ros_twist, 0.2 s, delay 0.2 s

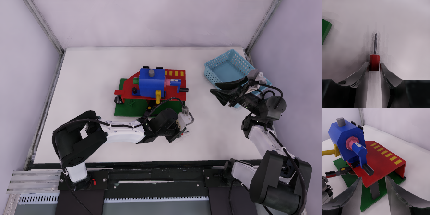R 301 -238 257, 61 78 13, 79 -61 -7, 36. L 197 -106 30, 24 -72 -65, -92 -38 8, 15. Camera -89 -10 837, 47 -2 -88, -2 -100 1

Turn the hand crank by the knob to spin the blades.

right_twist: {linear: {x: 0.013, y: 0.012, z: -0.029}, angular: {x: 0.32, y: 0.63, z: 0.06}}
right_gripper: {position: 0.036}
left_twist: {linear: {x: -0.018, y: 0.028, z: 0.082}, angular: {x: -0.07, y: 0.01, z: 0.71}}
left_gripper: {position: 0.000}
